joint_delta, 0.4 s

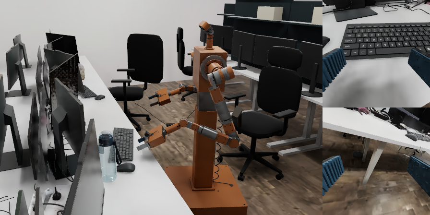R joints 70 -69 -85 -118 12 29 -9, 390 -393 58, 93 0 -36, 12 -94 31, 88. L joints -68 -83 104 -132 15 48 -18, 465 397 62, 89 -3 -46, -3 -100 1, 88. Torso joints 131. Base. Camera 412 1973 867, -4 -94 -34, -100 5 0

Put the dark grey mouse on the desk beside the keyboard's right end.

L464564489478428592490500 B500500500
